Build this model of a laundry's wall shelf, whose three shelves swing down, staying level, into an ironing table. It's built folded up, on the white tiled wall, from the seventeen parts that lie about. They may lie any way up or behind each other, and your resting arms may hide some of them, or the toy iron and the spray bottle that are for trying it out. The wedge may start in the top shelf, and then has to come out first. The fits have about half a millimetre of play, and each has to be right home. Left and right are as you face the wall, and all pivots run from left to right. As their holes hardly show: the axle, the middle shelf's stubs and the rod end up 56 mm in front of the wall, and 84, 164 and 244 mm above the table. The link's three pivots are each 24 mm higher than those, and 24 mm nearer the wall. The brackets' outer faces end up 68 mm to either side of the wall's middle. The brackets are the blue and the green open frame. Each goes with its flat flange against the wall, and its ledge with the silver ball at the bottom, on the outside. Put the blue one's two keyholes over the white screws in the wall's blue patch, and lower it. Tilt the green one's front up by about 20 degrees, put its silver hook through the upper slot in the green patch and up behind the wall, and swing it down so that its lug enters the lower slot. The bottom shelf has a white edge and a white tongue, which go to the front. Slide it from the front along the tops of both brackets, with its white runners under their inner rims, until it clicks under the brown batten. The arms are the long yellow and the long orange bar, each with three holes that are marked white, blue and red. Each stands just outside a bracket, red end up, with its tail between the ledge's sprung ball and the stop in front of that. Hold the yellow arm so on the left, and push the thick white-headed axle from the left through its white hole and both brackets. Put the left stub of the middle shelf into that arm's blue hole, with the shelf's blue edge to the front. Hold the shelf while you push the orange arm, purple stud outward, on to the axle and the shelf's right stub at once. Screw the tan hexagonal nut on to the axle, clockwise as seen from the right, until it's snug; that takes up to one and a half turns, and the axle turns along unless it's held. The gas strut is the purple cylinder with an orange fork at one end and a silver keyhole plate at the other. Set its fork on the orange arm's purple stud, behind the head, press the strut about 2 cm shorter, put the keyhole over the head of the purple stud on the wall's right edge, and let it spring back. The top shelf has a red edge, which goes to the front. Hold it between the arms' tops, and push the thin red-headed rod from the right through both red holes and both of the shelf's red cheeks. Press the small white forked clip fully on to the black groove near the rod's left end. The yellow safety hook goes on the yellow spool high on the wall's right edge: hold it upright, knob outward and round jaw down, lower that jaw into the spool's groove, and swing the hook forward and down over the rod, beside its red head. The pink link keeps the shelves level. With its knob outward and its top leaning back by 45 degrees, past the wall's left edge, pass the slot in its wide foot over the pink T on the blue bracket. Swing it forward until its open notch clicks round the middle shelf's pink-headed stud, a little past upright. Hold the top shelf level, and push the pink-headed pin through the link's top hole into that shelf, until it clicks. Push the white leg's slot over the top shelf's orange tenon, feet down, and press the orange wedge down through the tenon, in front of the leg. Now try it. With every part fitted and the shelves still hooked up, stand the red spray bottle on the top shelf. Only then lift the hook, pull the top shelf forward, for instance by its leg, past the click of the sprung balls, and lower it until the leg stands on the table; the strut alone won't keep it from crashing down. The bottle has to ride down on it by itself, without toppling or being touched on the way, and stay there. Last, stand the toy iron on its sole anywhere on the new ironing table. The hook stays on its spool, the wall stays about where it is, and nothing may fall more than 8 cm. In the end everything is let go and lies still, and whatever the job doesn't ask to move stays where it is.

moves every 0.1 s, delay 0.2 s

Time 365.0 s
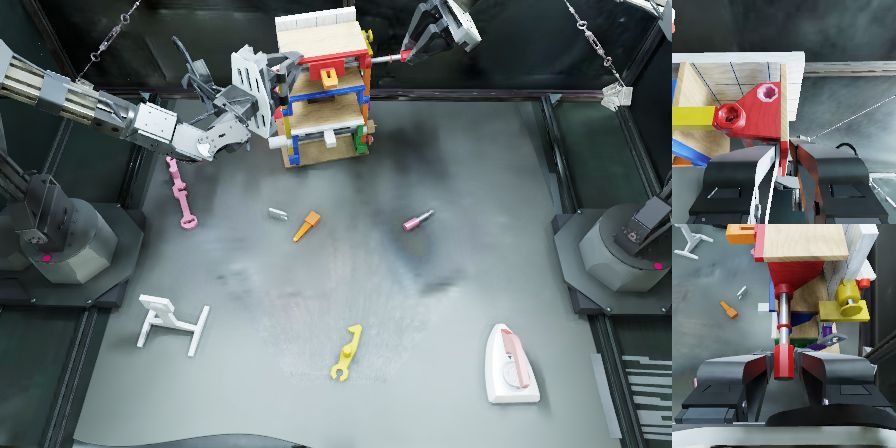C557 R529642425431571486519499402016 L487632415555498583500600502005

hold
hold
L499501501
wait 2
R497500499
R494500499
R494500499
R492501498
R491501498
R491501498
R490501497
R489502498
